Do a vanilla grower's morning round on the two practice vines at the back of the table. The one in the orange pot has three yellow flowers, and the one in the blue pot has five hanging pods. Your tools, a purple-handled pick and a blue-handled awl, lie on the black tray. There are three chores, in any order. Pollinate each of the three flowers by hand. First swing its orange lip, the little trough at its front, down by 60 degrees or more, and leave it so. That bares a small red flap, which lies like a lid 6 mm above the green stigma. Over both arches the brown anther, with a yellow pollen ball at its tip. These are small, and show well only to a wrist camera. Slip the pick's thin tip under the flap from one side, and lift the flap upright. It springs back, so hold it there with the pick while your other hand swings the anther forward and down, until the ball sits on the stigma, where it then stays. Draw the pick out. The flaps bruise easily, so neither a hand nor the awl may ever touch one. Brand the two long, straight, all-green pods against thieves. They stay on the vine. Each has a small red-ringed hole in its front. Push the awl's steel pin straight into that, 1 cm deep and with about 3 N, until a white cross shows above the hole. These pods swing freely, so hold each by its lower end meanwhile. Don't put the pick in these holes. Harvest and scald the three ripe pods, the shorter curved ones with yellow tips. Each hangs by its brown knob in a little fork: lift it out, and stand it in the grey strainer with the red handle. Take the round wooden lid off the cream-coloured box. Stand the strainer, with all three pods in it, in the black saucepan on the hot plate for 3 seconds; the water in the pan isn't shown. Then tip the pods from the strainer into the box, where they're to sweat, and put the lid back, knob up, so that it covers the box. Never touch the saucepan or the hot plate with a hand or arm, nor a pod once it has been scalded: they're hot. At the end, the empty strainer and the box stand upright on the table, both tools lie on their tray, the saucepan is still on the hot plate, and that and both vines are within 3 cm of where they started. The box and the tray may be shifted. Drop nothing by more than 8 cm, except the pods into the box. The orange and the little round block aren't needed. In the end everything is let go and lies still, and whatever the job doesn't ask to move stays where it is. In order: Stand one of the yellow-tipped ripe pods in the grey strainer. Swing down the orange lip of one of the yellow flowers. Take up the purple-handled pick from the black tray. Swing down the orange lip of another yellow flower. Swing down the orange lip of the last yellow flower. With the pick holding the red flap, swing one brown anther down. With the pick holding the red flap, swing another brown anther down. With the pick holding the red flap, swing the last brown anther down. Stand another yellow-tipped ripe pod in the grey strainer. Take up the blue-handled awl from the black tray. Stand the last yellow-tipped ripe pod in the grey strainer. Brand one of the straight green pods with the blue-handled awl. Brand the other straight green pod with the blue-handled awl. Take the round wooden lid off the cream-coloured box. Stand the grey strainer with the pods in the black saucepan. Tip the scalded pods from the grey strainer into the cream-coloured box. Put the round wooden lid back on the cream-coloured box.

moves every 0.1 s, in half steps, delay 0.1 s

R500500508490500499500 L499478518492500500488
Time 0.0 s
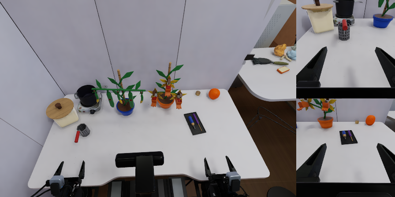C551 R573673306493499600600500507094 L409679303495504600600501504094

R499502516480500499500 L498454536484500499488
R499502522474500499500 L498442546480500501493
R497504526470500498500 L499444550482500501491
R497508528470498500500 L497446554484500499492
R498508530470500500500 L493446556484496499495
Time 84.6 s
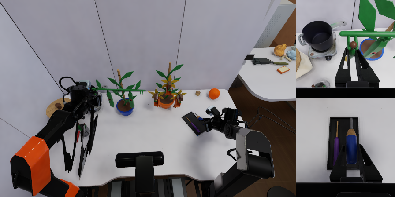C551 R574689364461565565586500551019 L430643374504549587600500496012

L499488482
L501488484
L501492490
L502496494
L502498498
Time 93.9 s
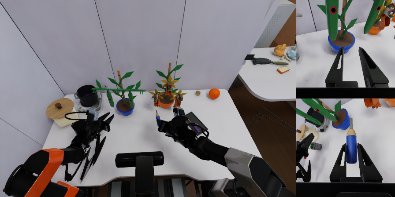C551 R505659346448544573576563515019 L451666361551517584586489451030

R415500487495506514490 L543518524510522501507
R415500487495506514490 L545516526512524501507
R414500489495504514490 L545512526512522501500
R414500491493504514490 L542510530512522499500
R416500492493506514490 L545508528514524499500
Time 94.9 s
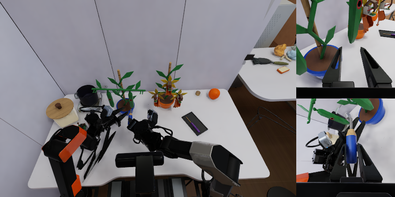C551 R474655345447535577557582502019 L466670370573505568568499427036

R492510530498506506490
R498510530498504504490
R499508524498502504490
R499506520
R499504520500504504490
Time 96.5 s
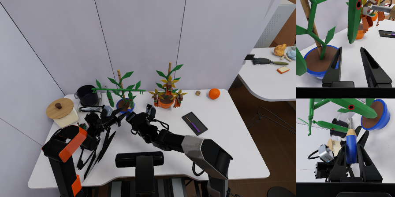C551 R472655354448533579551586498019 L466670370573505568568499427036

L515498511
L531498522
L541500528
L537504528
L527502519
L521500517
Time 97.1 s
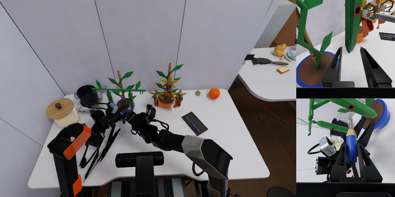C551 R472655354448533579551586498019 L473670375574505567567500426036

L517502515
L513504515
R500500506 L508504508
R501500512 L502502504
R501500514
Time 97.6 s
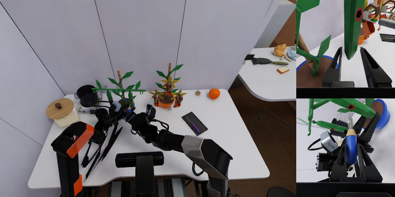C551 R472656355448533578551586497019 L476670377574504567567500426036

R501498516 L500502502498498500476
R501498516 L500502502498498500476
R501498514 L502502502498498500485
R502498508 L502502500498500500491
R500498504 L502502500498500500491
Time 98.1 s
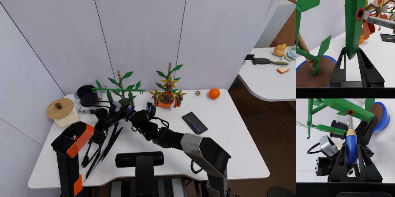C551 R472656357448533579551586497019 L476670377574505568568500426022

L500500500500500500491
hold
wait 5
R502498504
R503500510
R503500514
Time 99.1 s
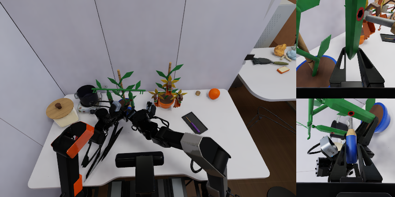C551 R472655358448533578551586498019 L476670377573505568568500426022

R503502514
R501500514
R501500514
R501502512
R503502510
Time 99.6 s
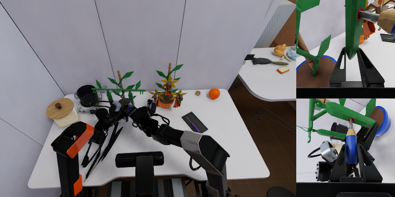C551 R472655361447533578551586498019 L476670377573505568568500426022

R503502512
R505502516
R505502514
R505502510
R504502508
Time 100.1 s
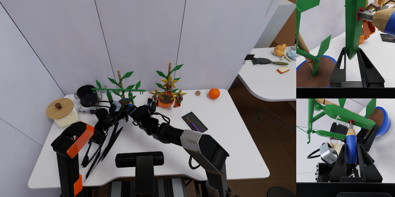C551 R472655362447533578551586498019 L476670377573505568568500426022

R504502508
R504502506
R504502506
R504502506
R504502506
R504502504
R504502504
R502502492
R501502482
R500500466
R495500450
R495500438 L500500500500500500519
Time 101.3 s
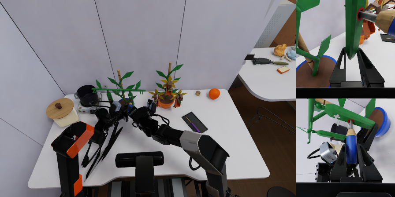C551 R473656360449532580551586497019 L476670377573505568568500426022

R494500434 L500500500500500500519
R483494451500496504490 L500500500500500500513
R474492469500496506490
R451494483499498510490 L477500481
R431496486501496512490 L456500460
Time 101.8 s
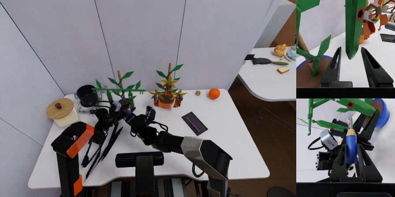C551 R470655353449531580548588496019 L476670376574505567567500426039

R437504485500494508490 L458498462
R437512485498496506490 L450494467498498502500
R431506486499498510490 L442496465
R437506485500496508490 L447496471
R441512485500496506490 L443498481496498506500
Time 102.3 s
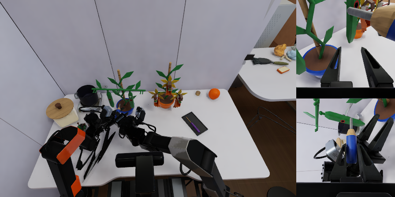C551 R457654353446526580541591498019 L465670368574507567567499426039

R439508487500496508490 L433498486493500510500
R439506485500496508490 L426494492494498508500
R454508498 L428494492494496506500
R470508506 L434496494494498506500
R479506511498496502490 L440492495496498506500
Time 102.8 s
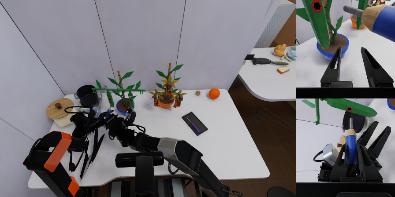C551 R446655354444523580536593498019 L449671365573516566567499426039

R483504509 L452492497496498506500
R490502501 L467492510500498500500
R492500494 L481492521504498496500
R495498488 L487496523506498496500
R495498488 L491498518
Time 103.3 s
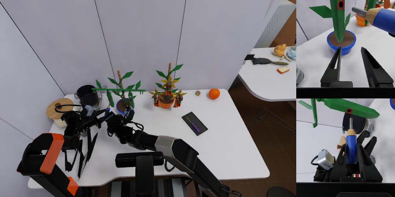C551 R444656356444523580535594498019 L442669366573517567568500426039

R495498488 L491496516504500496500
R495498488 L491494516504500496500
R497498490 L491498518504500496500
R496498492 L491496516
R498498494 L493498510
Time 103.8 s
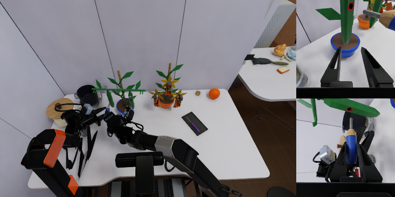C551 R444656355443523579535594498019 L441670370573513567568499426039

R498498496 L496496504
R500496498 L498496502
L498496502
L498496502
hold
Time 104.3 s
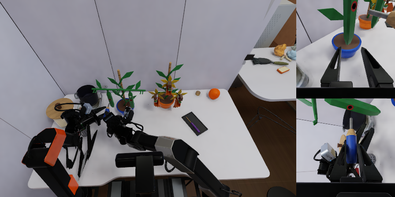C551 R444656355443523579535594498019 L440669371573513567568500426039

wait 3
L511502513
L523502525
L530504534
L532504530
L521504519
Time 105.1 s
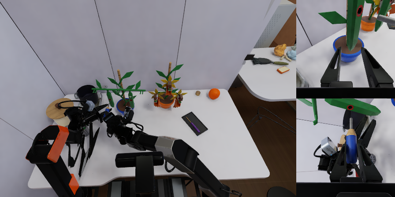C551 R444656355443523579535594498019 L443669376573512567568500427039

L517504513
L517504513
L515504511
R500500506 L508504504
R499500512 L504502500
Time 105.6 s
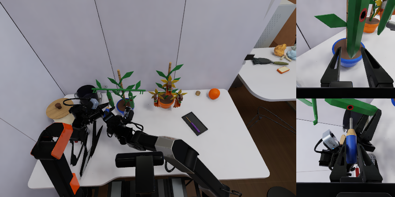C551 R443656355443523579535594498019 L447670379573512567568500426039

R499500514 L504502500
R501502518 L502502500500500500473
R499504518 L502502500500500500473
R499504518 L502502500500500500484
R499504512 L502502500500500500491
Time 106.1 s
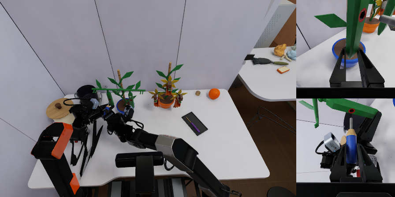C551 R443655358443523579534594498019 L447670379573512567568500426022

R500504506 L502502500500500500491
R500504504 L502502500500500500491
R500504502
R500504502
R500504502
hold
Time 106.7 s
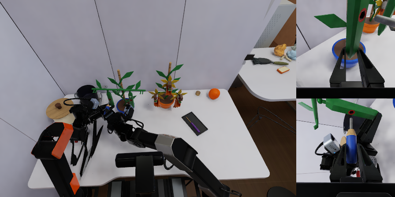C551 R443655358443523579535594498019 L447670379573512567568500426022

hold
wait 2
R500498504
R500498508
R499498512
R499500512
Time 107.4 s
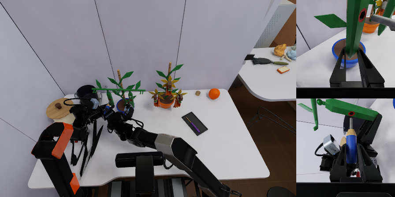C551 R443655360443523579534594498019 L447670379573512567568500427022

R499502512
R501502512
R501500514
R501500514
R501500512
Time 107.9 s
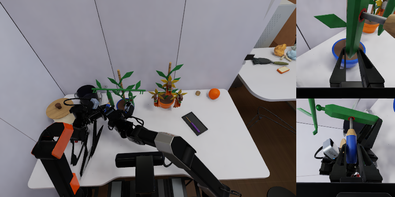C551 R444655362443523579535594498019 L447670379573512567568500427022

R501500510
R503500512
R505500514
R503500514
R503500510
